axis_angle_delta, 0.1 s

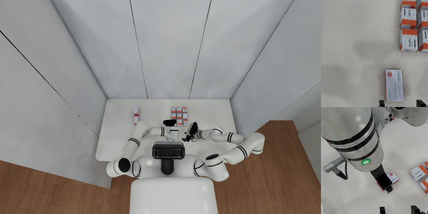R 290 -149 158, 26 48 -84, 88 -47 0, 49. L 323 -45 73, 26 2 -97, 8 -100 0, 59. Camera -159 16 1396, 50 2 -87, -1 -100 -2

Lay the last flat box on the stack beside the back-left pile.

right position: 0.0 0.0 0.0; rotation: -0.01 0.83 -0.56 0.1; gripper: 5.0
left position: 0.0 0.0 -0.2; rotation: -0.60 0.76 0.24 0.2; gripper: 5.9
